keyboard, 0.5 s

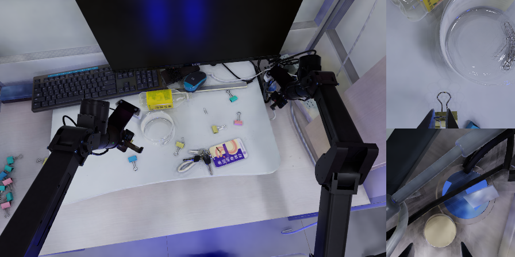R 306 786 479, -23 90 38, 75 -9 66, 39. L -195 680 276, 22 89 40, 87 1 -50, 11. Camera 814, 0 92 40, 100 0 0

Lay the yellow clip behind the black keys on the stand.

R> a5 f10 w10 e2 j2 L> a10 f30 w38 k1 q1 x7
